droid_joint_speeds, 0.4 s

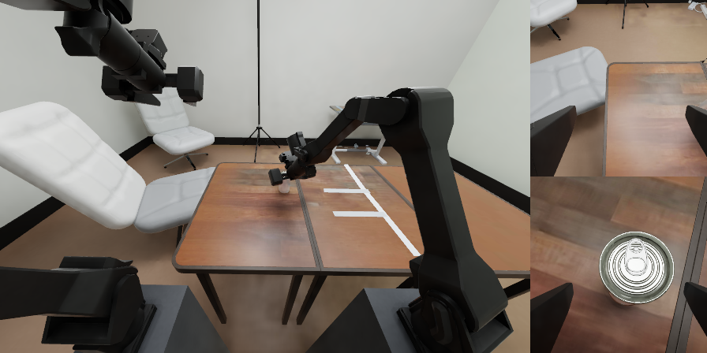R joints 20 130 75 3 0 0, 492 -69 80, 57 20 -79, 34 -94 1, 86. L joints 0 69 73 -43 0 0, 354 247 408, 78 -1 -63, -1 -100 0, 86. Camera -67 26 491, 81 0 -58, 1 -100 1

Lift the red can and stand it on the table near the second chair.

[0.00, 0.24, 0.20, 0.03, -0.02, -0.02, 0.12, 0.00, 0.00, 0.00, 0.00, 0.00, 0.00, 0.00]
